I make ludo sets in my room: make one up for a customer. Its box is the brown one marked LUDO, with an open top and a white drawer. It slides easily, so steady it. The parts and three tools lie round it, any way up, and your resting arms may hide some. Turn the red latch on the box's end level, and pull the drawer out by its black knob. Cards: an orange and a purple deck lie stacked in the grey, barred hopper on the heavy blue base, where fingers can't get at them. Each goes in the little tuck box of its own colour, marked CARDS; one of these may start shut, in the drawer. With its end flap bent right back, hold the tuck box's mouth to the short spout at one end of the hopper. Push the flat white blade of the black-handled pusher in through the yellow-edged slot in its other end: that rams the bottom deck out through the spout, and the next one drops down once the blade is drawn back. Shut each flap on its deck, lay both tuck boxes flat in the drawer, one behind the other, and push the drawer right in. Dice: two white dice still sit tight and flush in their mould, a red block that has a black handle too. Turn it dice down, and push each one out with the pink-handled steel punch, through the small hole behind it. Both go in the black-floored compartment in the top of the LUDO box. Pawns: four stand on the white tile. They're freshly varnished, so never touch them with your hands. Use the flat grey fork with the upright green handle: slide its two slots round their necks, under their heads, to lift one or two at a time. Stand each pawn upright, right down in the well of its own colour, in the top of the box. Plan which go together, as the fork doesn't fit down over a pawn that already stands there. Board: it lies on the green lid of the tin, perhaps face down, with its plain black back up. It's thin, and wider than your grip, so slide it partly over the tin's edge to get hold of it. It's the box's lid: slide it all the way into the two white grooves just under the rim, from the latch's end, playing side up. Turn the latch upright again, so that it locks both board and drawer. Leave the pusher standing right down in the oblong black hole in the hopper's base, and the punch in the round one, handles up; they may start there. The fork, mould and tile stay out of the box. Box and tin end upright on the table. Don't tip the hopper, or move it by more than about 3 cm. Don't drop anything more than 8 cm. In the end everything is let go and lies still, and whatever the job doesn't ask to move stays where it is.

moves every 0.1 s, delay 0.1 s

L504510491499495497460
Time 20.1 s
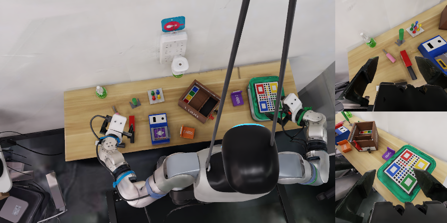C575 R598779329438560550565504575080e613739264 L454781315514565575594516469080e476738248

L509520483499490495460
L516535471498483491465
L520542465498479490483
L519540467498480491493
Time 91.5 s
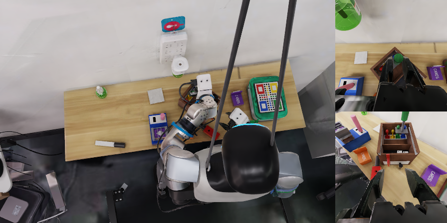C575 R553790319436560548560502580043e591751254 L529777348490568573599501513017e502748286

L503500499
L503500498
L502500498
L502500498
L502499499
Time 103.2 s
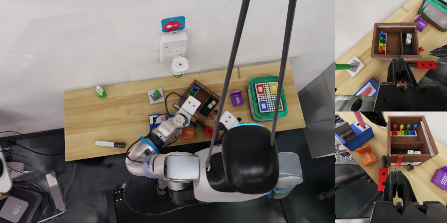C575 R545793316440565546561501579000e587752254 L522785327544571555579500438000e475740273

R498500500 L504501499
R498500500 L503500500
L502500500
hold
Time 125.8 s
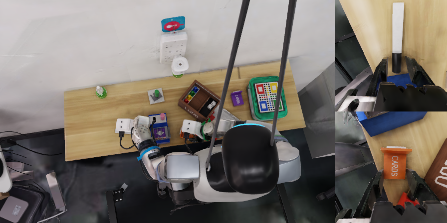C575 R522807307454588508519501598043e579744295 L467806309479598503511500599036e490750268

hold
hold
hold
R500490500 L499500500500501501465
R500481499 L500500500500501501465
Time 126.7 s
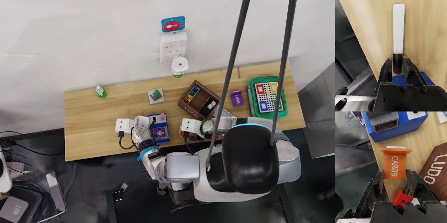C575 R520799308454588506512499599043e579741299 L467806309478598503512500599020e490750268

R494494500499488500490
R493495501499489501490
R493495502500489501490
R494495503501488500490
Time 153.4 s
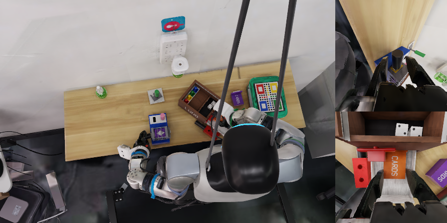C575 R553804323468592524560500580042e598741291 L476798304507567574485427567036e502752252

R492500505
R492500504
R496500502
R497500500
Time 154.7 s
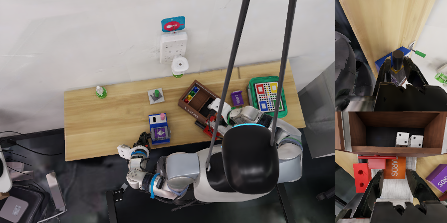C575 R551804324467592524560501580047e596741293 L476798304507567574485428567022e502752252

L501499500500500500482
L500499500500500500482
L500500500500500500482
R504490497
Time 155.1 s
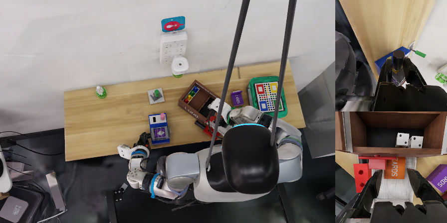C575 R551804324468592523560501580051e596741293 L476798304507567574485428568020e502752252

R508481494
R513478497500505500500
R514480500500510500500
R516486508500517499500 L494500499500500499490
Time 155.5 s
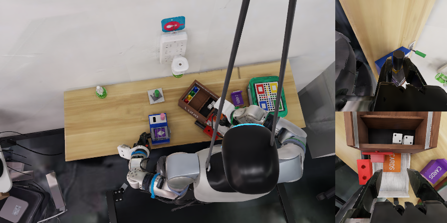C575 R554798324469592525562499579051e599740292 L476798304507567574485428568020e501752252

R518489514500521498500 L488500499500501498490
R519493516499522498500 L485500498501501497490
R520494516499523498500 L484500498
R521496516499523498500 L485500498
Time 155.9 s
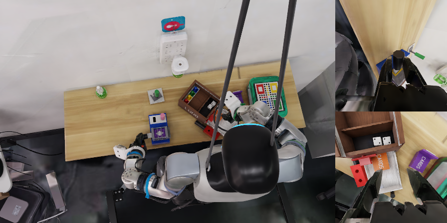C575 R560794329480592533580496560051e599742289 L472798303509567574485428568020e496751252

R520498515499523498500 L483500497
R521501514499523498500 L483500496
R520503513499523498500 L482499496
R514503508499516499500 L489500498
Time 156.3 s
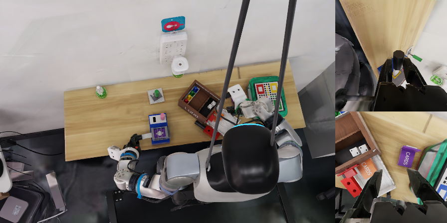C575 R566794334490593537592494539051e597744289 L467798302510567574485428568020e491749252

R512505507500514499500 L488499498500500501490
R512506507500512499500 L487499498
R510506506500511499500 L488499497
R508507505500508499500 L490499498
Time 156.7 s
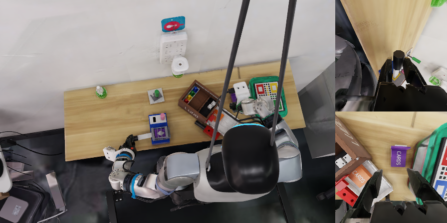C575 R570796337498593537597493522051e595745288 L462798301510567573485428568020e486747253

R504507505500505500500 L492499498
R504508504500503499500 L491499498
R503508504 L492499498
R502509503500501499500 L492499498500500502490
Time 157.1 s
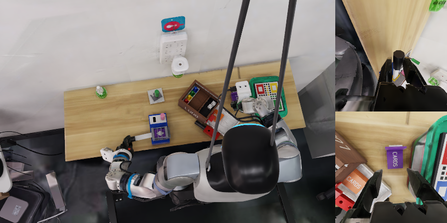C575 R571798338500593537598493517051e594745289 L460798301509567573485428568020e484746253

R502508503 L493499499
R501505502 L494499499
R500502501 L496499499
L497500499
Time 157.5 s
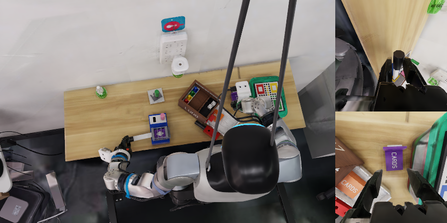C575 R572800339501593537598492516051e593745289 L459798301509567574485428568020e482745253

L497500500
L498499500
L498500499
hold
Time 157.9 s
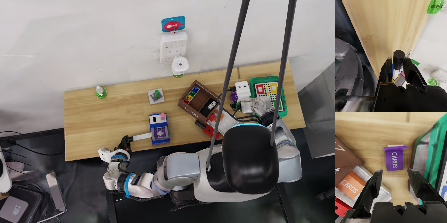C575 R572800339501593537598492516051e593745290 L459798300508567574486428568020e482745253

hold
hold
hold
R500505503500501501500
R500509505501501502500
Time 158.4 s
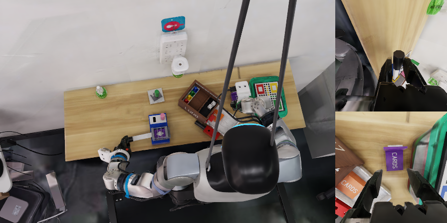C575 R572800339501593537598492516051e593745290 L458798300508567574486428568020e482745253

R500511505
R500510504
R501506503
R501506502500500501500
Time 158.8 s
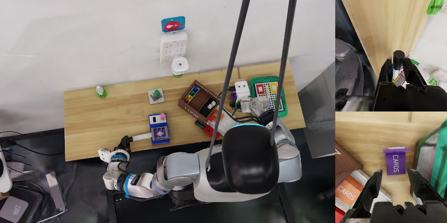C575 R571803341500593538599494515051e592744291 L458798300508567573486428568020e482745253

R500507502
R500508503500500502500
R501510500
R499510495498499502500
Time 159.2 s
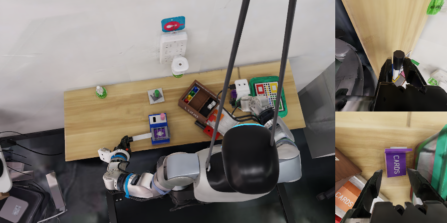C575 R572804344499591540599494515051e592744292 L458798300508567574486428568020e482745253

R498509492497499502500
R496507491496499503500
R500504494
R501502497
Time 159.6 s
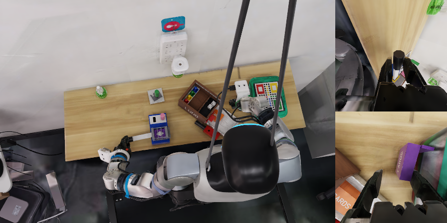C575 R571806342498592539599496516051e591744292 L458798300508567574486428568020e482745253

R500501498
hold
hold
hold
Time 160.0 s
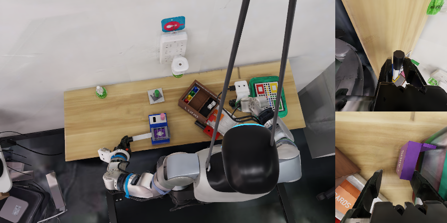C575 R571806342497592538599497516051e591744292 L458798300508567574486428568020e482745253

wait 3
R501496502500502500500
R500492503500504501500
R500489504500505501500
R499488506500505502500
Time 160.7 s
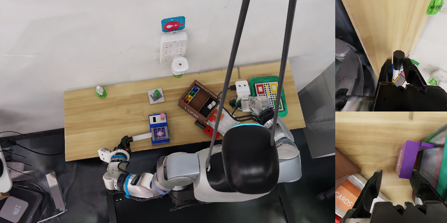C575 R571805342497593537599498513051e591744292 L458798300508567574486428568020e482745253

R499490507500505502500
R498490508500505502500
R498491509500506501500
R496492509500505501500
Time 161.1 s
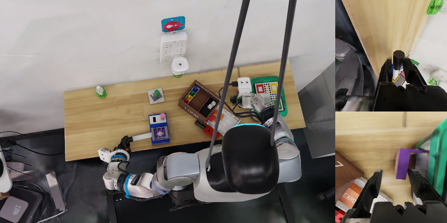C575 R572802344499593537600499506051e591743293 L458798300508567574486428568020e482745253

R493492507501504501500
R491493505500503501500
R488493503501502501500
R489494503
